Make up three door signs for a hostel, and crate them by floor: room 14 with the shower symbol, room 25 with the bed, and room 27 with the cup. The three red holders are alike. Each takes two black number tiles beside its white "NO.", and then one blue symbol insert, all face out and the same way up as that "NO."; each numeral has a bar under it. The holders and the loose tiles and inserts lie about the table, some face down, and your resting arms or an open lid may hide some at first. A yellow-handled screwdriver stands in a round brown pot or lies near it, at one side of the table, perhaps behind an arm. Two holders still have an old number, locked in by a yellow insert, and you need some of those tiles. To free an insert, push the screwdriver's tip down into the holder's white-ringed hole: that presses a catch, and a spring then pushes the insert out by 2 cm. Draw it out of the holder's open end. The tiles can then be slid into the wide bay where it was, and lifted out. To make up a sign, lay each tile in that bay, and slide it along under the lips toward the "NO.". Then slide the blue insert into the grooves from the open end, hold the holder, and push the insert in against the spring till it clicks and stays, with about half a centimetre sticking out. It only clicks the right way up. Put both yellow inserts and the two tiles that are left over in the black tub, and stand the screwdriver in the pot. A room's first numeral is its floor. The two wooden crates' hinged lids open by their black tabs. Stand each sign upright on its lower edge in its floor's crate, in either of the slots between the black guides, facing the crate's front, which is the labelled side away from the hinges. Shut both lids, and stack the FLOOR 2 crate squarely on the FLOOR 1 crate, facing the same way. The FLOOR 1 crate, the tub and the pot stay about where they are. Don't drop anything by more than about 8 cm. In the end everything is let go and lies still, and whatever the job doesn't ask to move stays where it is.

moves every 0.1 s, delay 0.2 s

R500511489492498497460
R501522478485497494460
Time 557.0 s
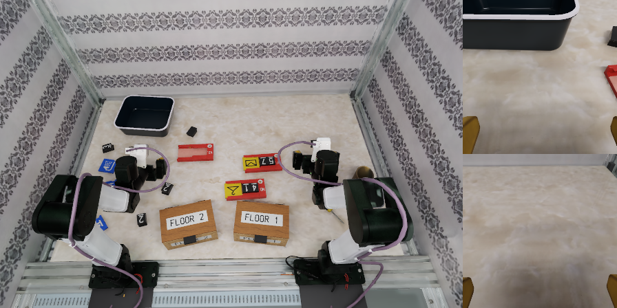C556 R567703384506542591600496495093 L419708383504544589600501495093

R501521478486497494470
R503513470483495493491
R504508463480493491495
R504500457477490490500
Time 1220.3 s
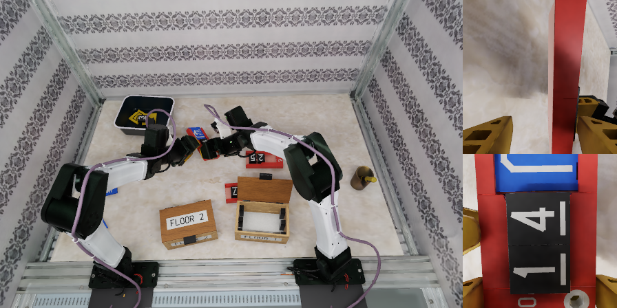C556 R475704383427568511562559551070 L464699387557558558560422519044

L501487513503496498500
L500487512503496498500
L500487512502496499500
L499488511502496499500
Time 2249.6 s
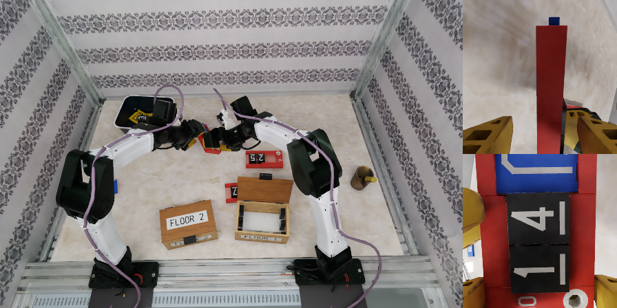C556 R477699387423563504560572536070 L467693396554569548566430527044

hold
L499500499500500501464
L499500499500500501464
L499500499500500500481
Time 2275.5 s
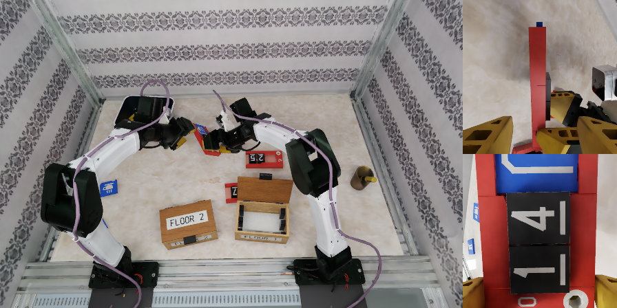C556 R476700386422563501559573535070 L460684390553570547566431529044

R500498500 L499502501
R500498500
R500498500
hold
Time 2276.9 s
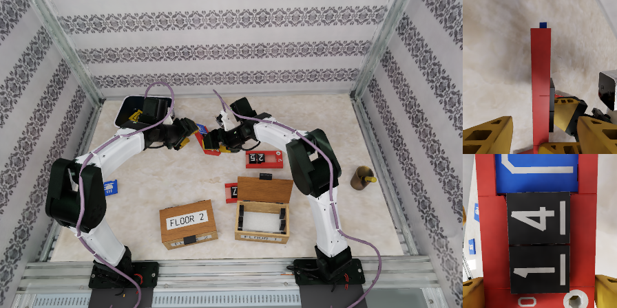C556 R476700386422563502559573535070 L463687392553570548566430529044

L504508504
L503508502499500500500
L503508502
L503510502
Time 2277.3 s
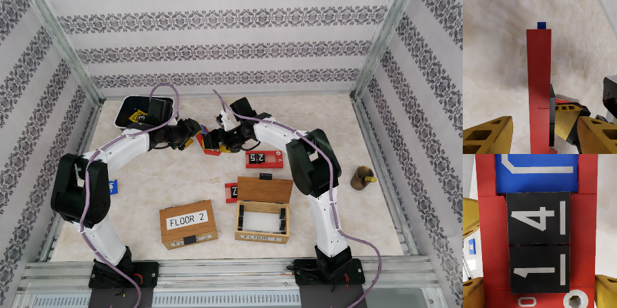C556 R476700386422563502559573535070 L466690394554569548565430528044

L504509502499501500500
L504506502
L502503502
L501501501
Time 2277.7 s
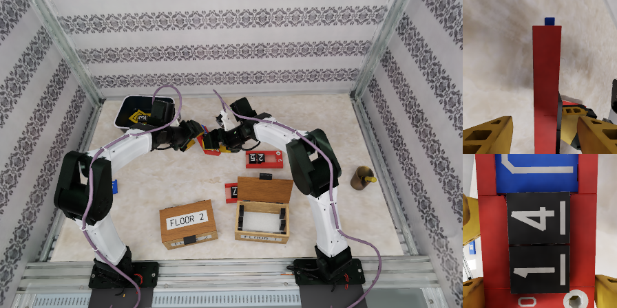C556 R476700386422563502559573535070 L467693394554570546566430529044

hold
hold
hold
hold
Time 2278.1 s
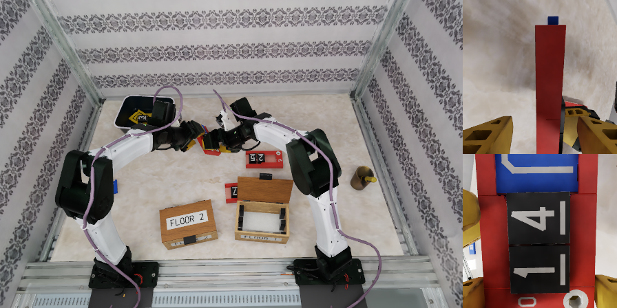C556 R476700386422563502559573535070 L467693394554570547566430529044

L500500500500500501464
L500500500500500501464
L500500500500500500481
L500501500499500500493
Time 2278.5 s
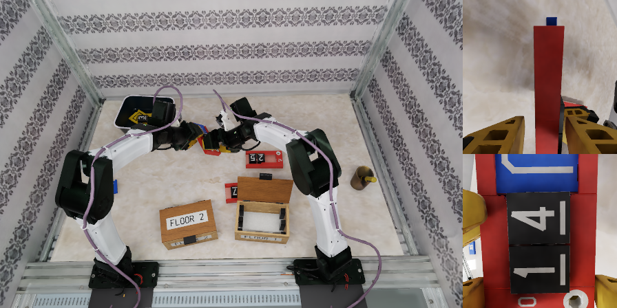C556 R476700386422563502559573535070 L467693395554570547566430528021

L500500500499500500493
L500500500499500500493
hold
hold
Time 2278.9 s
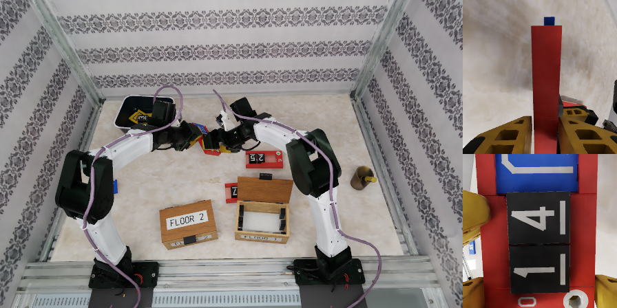C556 R476700386422563502559573535070 L467693395554570547566430528016

R500500501500500500522
R500500500500500500522
R500500500500500499515
R501502500 L501492502
R501503500 L502488504504500499490
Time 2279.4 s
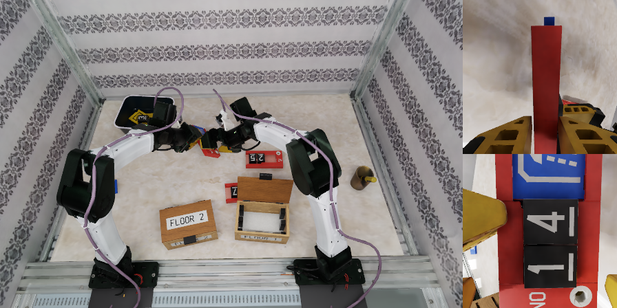C556 R476699386421562502558573536090 L466697394553573544567433532016

R501503500 L502488504504500499490
R510500498498500498500 L502488504504500499490
R519497496497499497500 L502488504504500499490
R527489494497499497500 L502489504504500499490
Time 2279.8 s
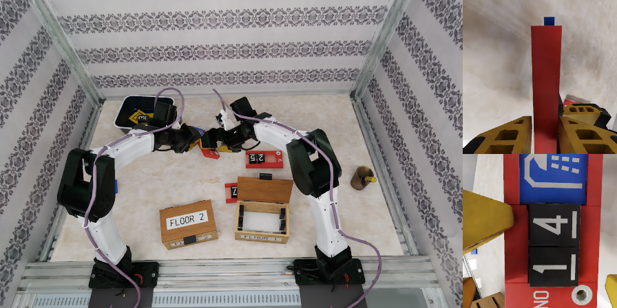C556 R476699386421562502558573536091 L466697394552573544567433532016

R531483495497500498500 L501490503504500499490
R529481495 L501491502503500499490
R521487493497499499500 L501492502503500499490
R516495493497500499500 L501492502
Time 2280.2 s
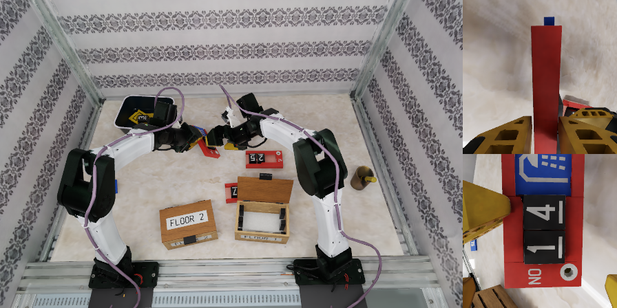C556 R483695386422563503559572536091 L466696394553572545567432531016

R514499494497501498500 L500494502
R512500495497501499500 L500497501
R507505494496501498500
R502511492496500498500
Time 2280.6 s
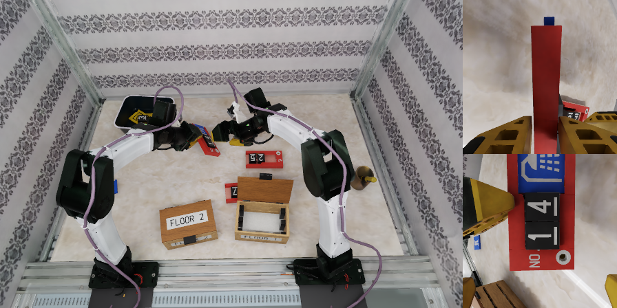C556 R487689387422562505559572537091 L467694395553571547566431529016

R499515491495499498500
R497517491495500498500
R496518491495500498500
R495519491495499498500
R495518492495500498500
R497518493495500498500
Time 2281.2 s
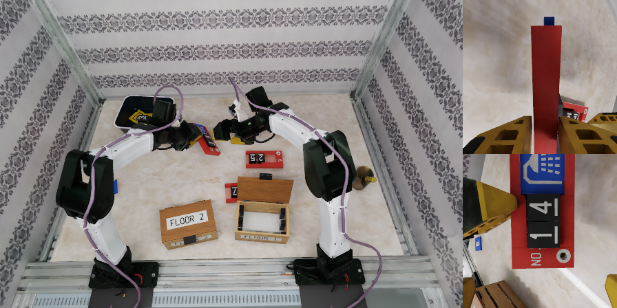C556 R487689387422562505559572537091 L467694395553571547566431529016

R498518494495500498500
R499518494495500498500
R498518494495500498500
R498518494495500498500
R499517495495500498500
R499515496496500498500
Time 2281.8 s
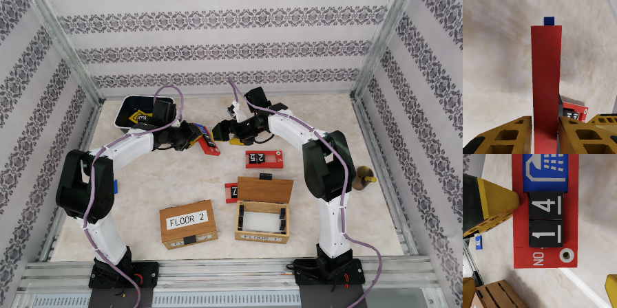C556 R486689386422562504559572537091 L467694395553571547566431529016

R500513499497501498500
R500512499497501499500
R500511500
R500507501
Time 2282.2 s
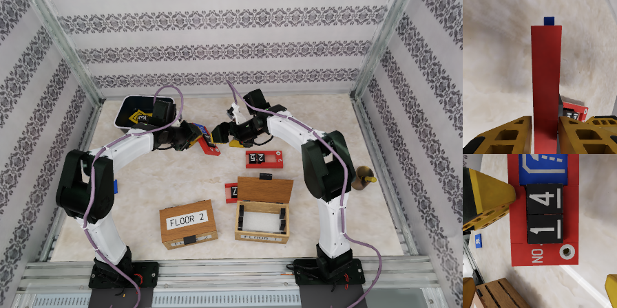C556 R486691385422563503560572535091 L467694395553571547566431529016

R500503501
hold
R500498501
hold
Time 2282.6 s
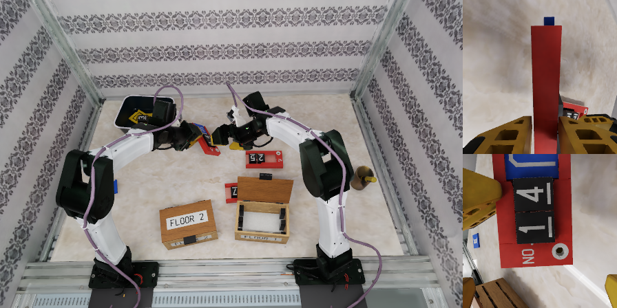C556 R486693385423563502560573533091 L467694395553571547566431529016

hold
R493501503501500501500
R486503506502499502500
R482508506
R481509505
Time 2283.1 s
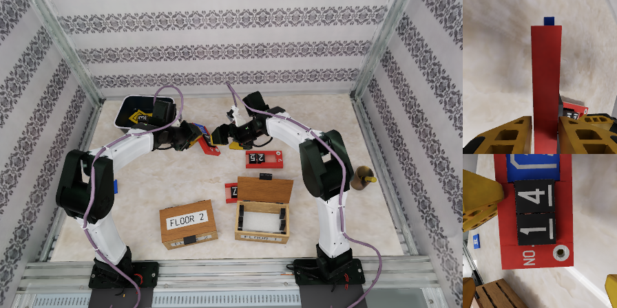C556 R485694385422563502560573534091 L467694395553571547566431529016

R484505506502500502500
R487500508503500502500
R491497509503500502500
R492499507
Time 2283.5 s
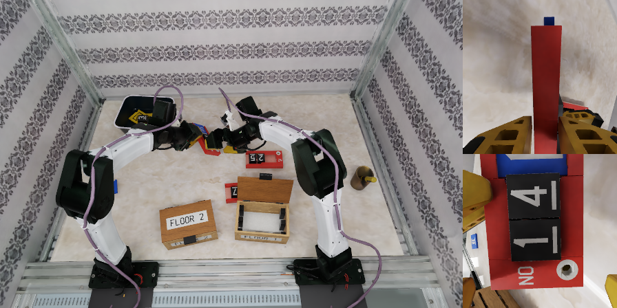C556 R480698384422562500558574534091 L467694395553571547566431529016

R492498506
R490497506
R490499505502500501500
R492500506
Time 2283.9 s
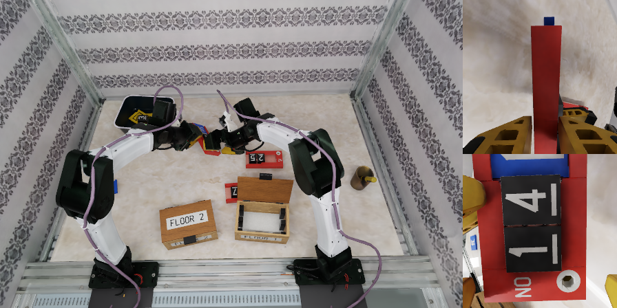C556 R478700384421562500558574534091 L467694395553571547566431529016

R495499506
R496496507
R497493508
R497493508
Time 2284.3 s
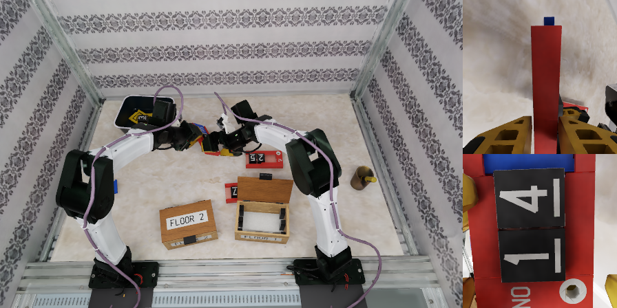C556 R477702384422562499558574534091 L467694395553571547566431529016

R497493507
R497493507
R498494507
R498496505
R499499503
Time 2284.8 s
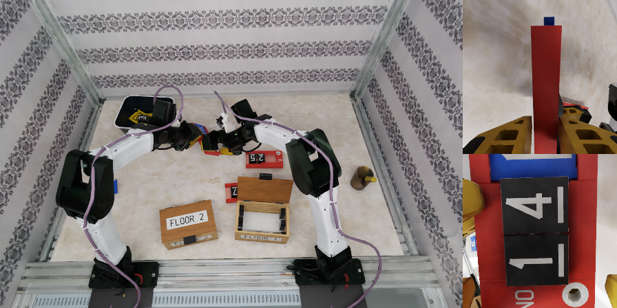C556 R476700385421561500558574535091 L467694395553571547566431529016

hold
hold
hold
hold
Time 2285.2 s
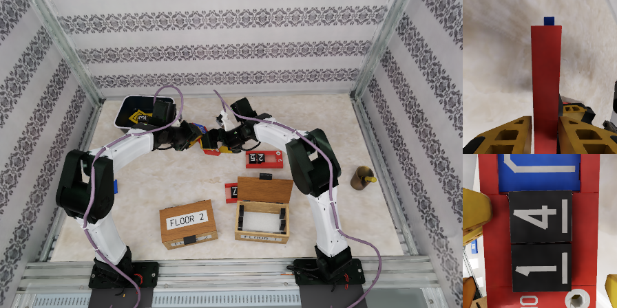C556 R476700386421561501558574535091 L467694395553571547566431529016

hold
R500499500500500500469
R500499499500500500469
R500499499500500500484
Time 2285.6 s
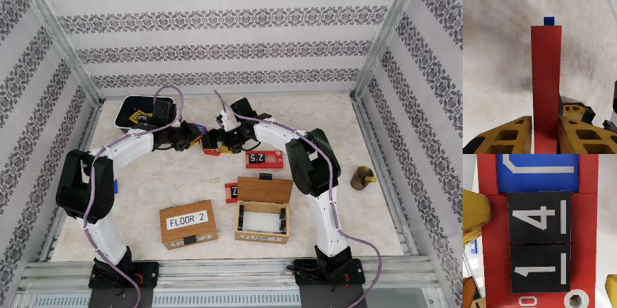C556 R476700386421561501558574535083 L467694395553571547566431529016

R500499499500500500491
R500499499500500500490
R500499499500500500490
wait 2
L500500500500500500522
L500500500500500500522
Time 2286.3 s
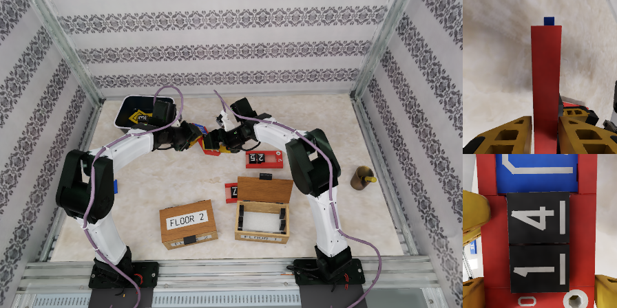C556 R476700386421562501558573535070 L467694395553571547566431529016

L500500500500500500517
hold
R501498499 L500501498
L500501498
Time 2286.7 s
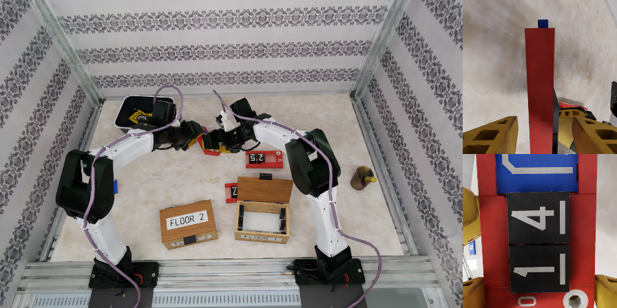C556 R476700386422562501559573535070 L467693395553570547566431529036

L493498492497500501500
L487496485495501501500
L480487479495500502500
L477483476496500502500
L477484477496501502500
L483493480496502503500
L487498486496501503508
